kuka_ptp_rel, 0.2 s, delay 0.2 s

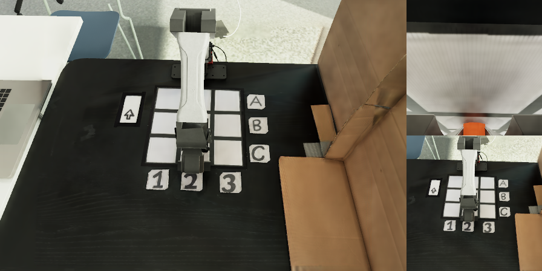R joints -1 125 81 -77 0 -1, 225 -3 15, -51 1 -86, 0 -100 -1, 26. Camera 679 21 699, -51 0 -86, -2 100 1

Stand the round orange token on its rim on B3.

PTP_REL {A1 0.28, A2 -7.42, A3 -3.88, A4 2.93, A5 -0.29, A6 1.52}
GRIP(0.0)
